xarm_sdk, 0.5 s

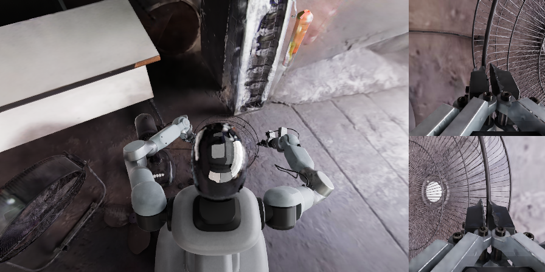R 570 -325 156, 40 39 -83, -3 -90 -44, 4. L 582 105 157, 14 -19 -97, 1 -98 19, 5. Camera -190 41 1591, 50 -1 -87, -1 -100 0
right.set_servo_cartesian([569.8, -324.7, 156.2, -152.3, -20.5, -12.3])
right.set_gripper_position(39)
left.set_servo_cartesian([581.6, 105.3, 156.9, 168.8, -7.7, 1.8])
left.set_gripper_position(46)

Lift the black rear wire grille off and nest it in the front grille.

right.set_servo_cartesian([579.7, -324.0, 111.4, -151.9, -18.8, -12.9])
right.set_gripper_position(0)
left.set_servo_cartesian([592.4, 104.6, 107.8, 169.5, -6.1, 1.8])
left.set_gripper_position(0)
